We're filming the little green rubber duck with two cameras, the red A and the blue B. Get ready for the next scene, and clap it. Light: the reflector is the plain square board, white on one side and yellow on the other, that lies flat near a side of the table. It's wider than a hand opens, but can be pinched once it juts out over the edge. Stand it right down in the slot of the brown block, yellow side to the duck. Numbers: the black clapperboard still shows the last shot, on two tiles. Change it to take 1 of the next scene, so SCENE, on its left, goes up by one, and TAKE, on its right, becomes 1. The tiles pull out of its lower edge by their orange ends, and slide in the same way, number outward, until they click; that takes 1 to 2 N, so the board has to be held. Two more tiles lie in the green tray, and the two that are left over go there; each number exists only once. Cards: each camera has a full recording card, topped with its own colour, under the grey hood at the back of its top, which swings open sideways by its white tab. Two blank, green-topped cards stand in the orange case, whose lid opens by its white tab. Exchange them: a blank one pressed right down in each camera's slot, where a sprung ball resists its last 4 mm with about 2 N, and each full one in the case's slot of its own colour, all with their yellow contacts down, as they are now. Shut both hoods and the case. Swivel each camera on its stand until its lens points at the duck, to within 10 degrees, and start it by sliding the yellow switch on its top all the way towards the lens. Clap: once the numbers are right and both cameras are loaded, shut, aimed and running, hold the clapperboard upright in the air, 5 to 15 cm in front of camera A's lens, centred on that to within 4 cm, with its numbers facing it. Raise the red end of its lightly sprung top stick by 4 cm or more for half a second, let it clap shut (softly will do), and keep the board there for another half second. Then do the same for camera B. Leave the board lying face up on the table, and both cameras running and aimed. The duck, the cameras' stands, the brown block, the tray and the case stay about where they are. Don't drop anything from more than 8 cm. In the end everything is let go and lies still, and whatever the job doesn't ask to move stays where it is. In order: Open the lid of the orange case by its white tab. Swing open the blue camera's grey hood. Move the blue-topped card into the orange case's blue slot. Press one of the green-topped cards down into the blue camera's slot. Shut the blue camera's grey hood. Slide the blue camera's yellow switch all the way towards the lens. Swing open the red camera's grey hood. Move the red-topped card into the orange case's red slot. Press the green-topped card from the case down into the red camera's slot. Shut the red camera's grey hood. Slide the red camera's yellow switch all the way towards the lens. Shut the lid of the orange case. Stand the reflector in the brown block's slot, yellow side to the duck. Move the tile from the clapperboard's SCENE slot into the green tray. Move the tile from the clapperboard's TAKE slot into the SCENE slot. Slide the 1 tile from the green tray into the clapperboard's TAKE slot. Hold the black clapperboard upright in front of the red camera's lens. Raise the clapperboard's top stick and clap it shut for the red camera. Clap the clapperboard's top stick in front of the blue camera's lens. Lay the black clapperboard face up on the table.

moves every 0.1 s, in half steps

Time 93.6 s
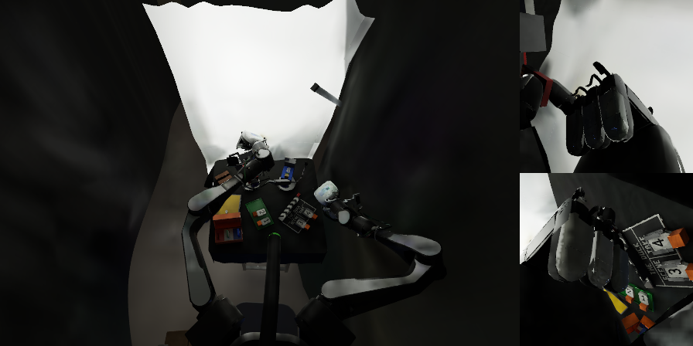C557 R574773385499600500539500408097 L484745429505600501493499600006

L486464482507538492498
L487466475507538492498
L486476464507540496498
L487482457507540496498
L485490449507538496498
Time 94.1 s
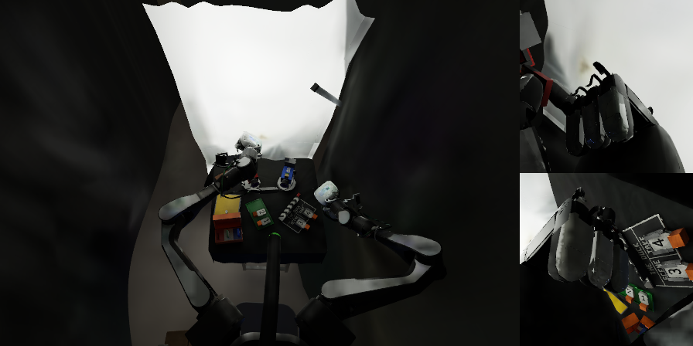C557 R574773385499600500539500408097 L483739422509599505527493596006

L485494445507538496498
L485496440508538498498
L486498437508538498498
L485500431508538498498
L485502427510538497498
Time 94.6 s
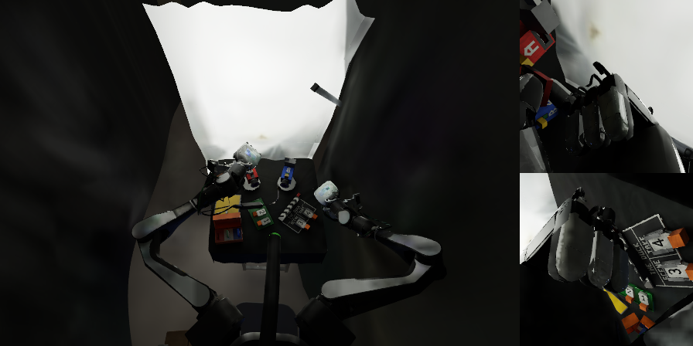C557 R574773385499600500539500408097 L482737407512599509557485581006

L482504421510536497498
L482504420512534496498
L485502445507522496498
L485502445508520498498
L487502435510524497498
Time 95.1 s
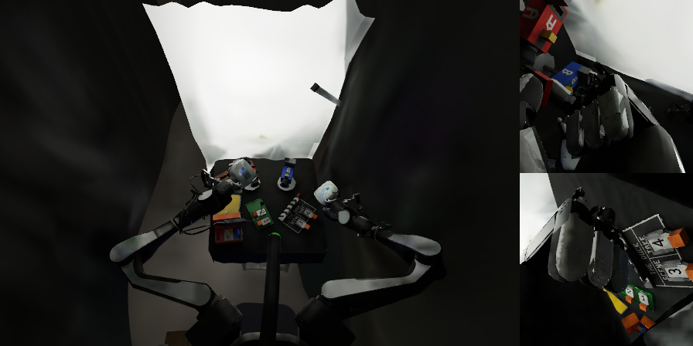C557 R574773385499600500539500408097 L480738392517598514575478563006

L488502432509522500498
L478512435506520504498
L475520432505520504498
L470526428505520506498
L465534439503518510498
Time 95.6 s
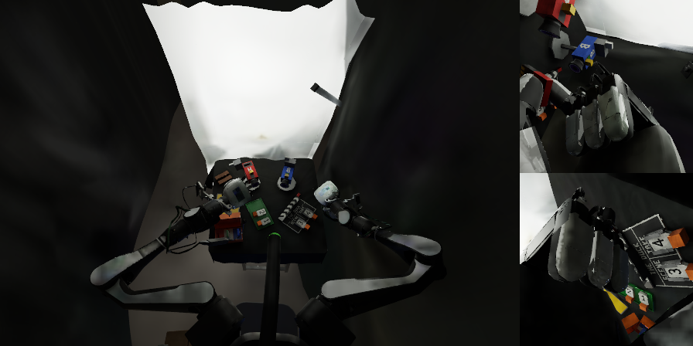C557 R574773385499600500539500408097 L475742376515597518587479545006

L465548444493516508498
L459552451495516512498
L474532471497510508498
L475534472494508505498
L471542470494514510498
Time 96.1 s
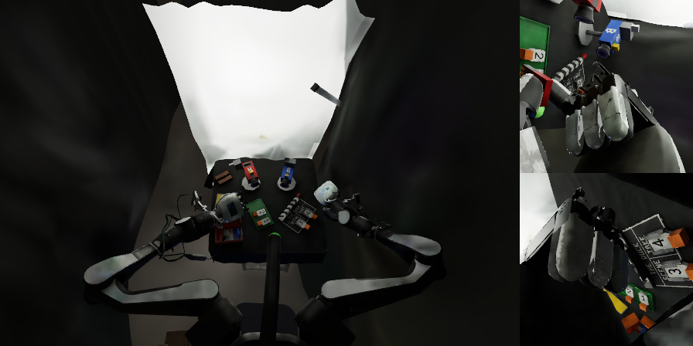C557 R574773385499600500539500408097 L469752367510599513593486535006

L460558462491518513498
L469534480496510509498
L473536478494510505498
L470542472494514505498
L462556465488516508498
